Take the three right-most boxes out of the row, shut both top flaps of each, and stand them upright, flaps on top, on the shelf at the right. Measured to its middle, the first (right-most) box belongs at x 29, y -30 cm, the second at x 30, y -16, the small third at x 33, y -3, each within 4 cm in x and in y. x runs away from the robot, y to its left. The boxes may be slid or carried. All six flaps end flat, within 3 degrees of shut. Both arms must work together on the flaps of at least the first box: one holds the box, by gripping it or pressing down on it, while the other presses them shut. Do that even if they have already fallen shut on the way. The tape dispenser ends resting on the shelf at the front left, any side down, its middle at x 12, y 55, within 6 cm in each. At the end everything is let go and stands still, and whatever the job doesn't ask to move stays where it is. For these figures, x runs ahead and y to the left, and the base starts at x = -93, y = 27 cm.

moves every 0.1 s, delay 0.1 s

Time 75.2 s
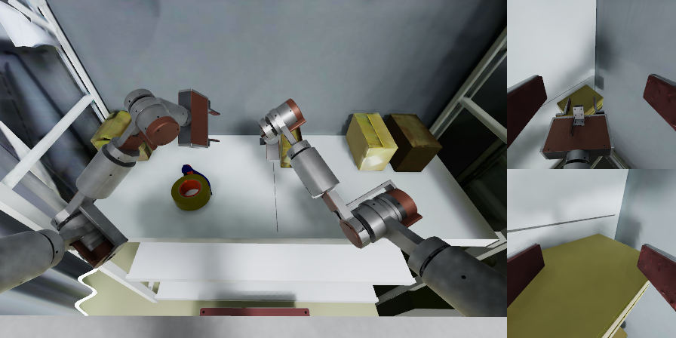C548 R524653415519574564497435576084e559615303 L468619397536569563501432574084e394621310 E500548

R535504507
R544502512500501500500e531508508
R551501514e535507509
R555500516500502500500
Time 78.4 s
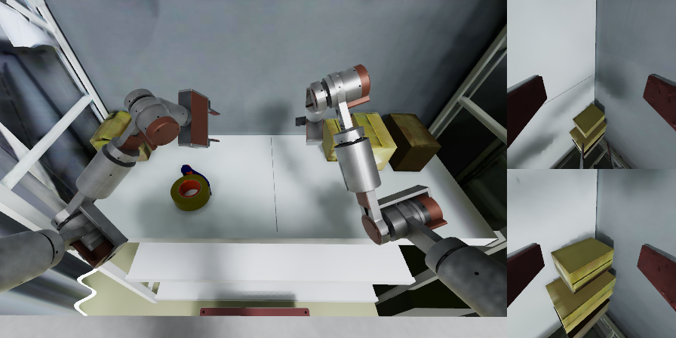C548 R551623403522574563501435576084e573619307 L468619397536569563501432574084e394621310 E500548

hold
hold
hold
hold
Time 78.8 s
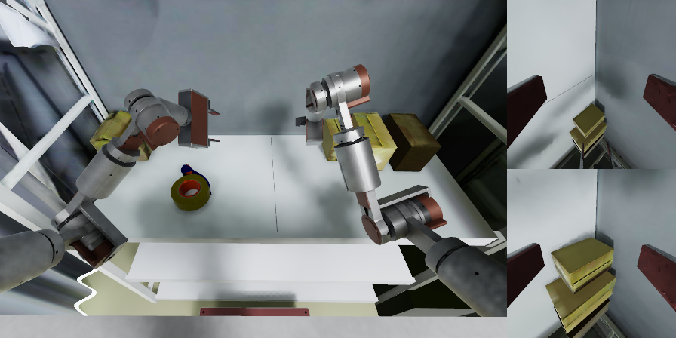C548 R551623403522574563501435576084e573619307 L468619397536569563501432574084e394621310 E500548

done
